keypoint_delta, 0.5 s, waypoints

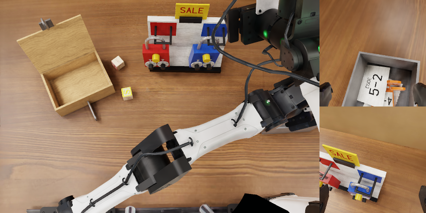R 181 552 409, -23 60 76, 96 0 29, 90. L 375 765 283, 67 65 35, 30 20 -93, 79. Camera 910, -1 94 33, 100 1 0

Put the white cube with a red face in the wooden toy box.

R500500500496500499504500501 L317528474500465593466472529
